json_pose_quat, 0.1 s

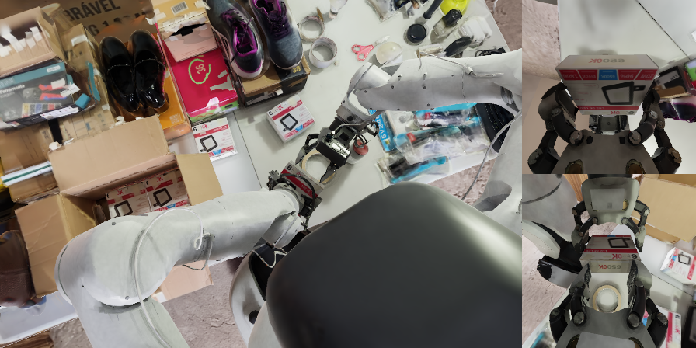R 270 -151 180, -28 86 -43, 95 31 0, 68. L 254 -101 150, 12 -40 -91, 95 31 -1, 118. Camera 207 33 1069, 14 -9 -99, -55 -83 0
{"right": {"position": [0.270, -0.151, 0.180], "rotation": [0.433, -0.497, -0.683, -0.314], "gripper": 0.068}, "left": {"position": [0.254, -0.101, 0.150], "rotation": [0.173, 0.573, 0.790, -0.130], "gripper": 0.118}}

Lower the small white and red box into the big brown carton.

{"right": {"rotation": [0.433, -0.496, -0.684, -0.314]}, "left": {"rotation": [0.172, 0.574, 0.790, -0.129], "gripper": 0.113}}
